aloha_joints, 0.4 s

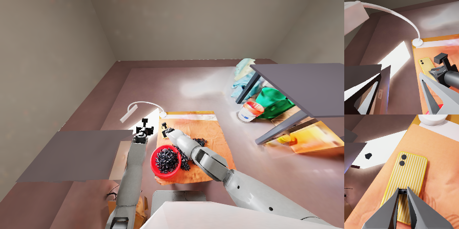R joints -36 6 57 28 -37 -23 -2, 665 137 25, 47 33 -82, 51 -86 -4, 18. L joints -5 8 0 -98 -1 39 -1, 607 289 224, 81 9 -58, 1 -99 -15, 89. Torso joints -345. Base. Camera 160 60 938, 64 1 -77, 0 -100 0
[-0.086, 0.136, 0.006, -1.709, -0.011, 0.685, -0.014, 0.99, -0.631, 0.097, 0.993, 0.495, -0.638, -0.408, -0.033, 0.20, -0.345, 0.000, 0.000, 0.000]

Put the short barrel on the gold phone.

[-0.086, 0.136, 0.006, -1.709, -0.011, 0.685, -0.014, 0.99, -0.637, 0.105, 0.998, 0.476, -0.633, -0.393, -0.025, 0.37, -0.345, 0.000, 0.000, 0.000]
